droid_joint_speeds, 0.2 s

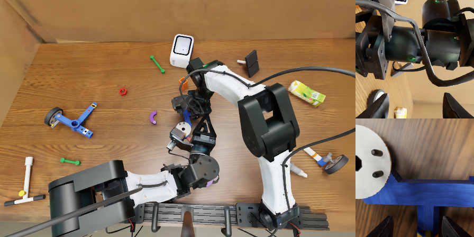R joints 27 130 97 -58 -16 -77, 362 -14 31, -12 23 -96, 96 27 -5, 45. L joints -69 100 33 52 -60 -96, 267 -45 170, 98 -15 -14, 12 -14 98, 46. Camera 42 6 748, 38 5 -92, 2 -100 -5

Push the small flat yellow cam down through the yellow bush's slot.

[-0.01, 0.00, -0.01, -0.08, 0.00, 0.01, 0.54, 0.00, 0.00, 0.00, 0.00, 0.00, 0.00, 0.54]
